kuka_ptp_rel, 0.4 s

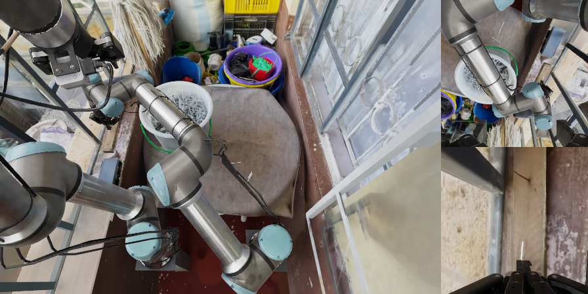R joints 134 -37 34 -94 -82 -138, 508 490 184, -1 17 -98, 4 -98 -17, 3. L joints 19 -107 32 -16 -61 -90, 275 237 718, 47 16 -87, -34 94 0, 87. Camera -135 -47 1064, 52 1 -86, 1 -100 -1

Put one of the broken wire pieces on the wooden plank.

R: PTP_REL {A1 0.02, A2 0.01, A3 0.08, A4 -0.07, A5 -0.01, A6 0.02}
R: GRIP(1.7)
